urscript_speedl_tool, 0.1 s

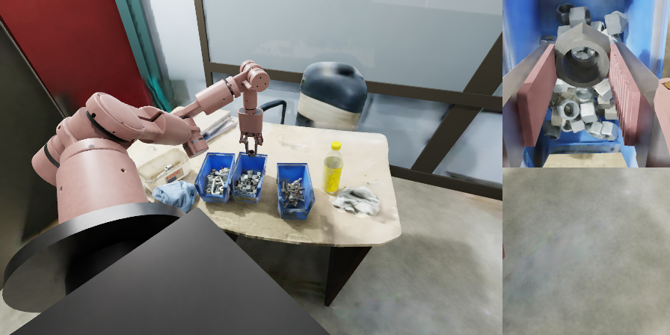R 732 714 37, 52 67 53, 72 -2 -69, 81. L -2 550 716, 2 100 7, 98 0 -20, 28. Base. Head 44 42. Camera 724, 0 67 74, 100 1 0

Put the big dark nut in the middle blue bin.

speedl(in_tool([0.000, 0.000, 0.000, 0.00, 0.00, 0.00]), a=5) # right
rq_move(1) # right
speedl(in_tool([0.030, 0.007, 0.064, -0.06, 0.03, 0.02]), a=5) # left
rq_move(255) # left
set_base([0.000, 0.000, 0.00])
set_head([0.00, 0.00])
